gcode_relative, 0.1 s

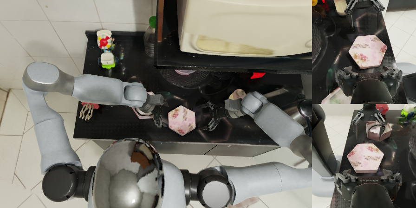R 334 -252 50, -2 67 -74, 100 2 0, 101. L 341 -103 43, -2 -51 -86, -100 7 -1, 101. Camera -16 -47 1217, 34 1 -94, 4 -100 1

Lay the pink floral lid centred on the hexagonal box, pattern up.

T1 G91 G1 X0.4 Y0.1 Z-1.5 A-0.1 B-0.1 C0.2 S101.8
T2 G91 G1 X0.9 Y0.1 Z0.6 A-0.4 B-0.2 C1.5 S101.8
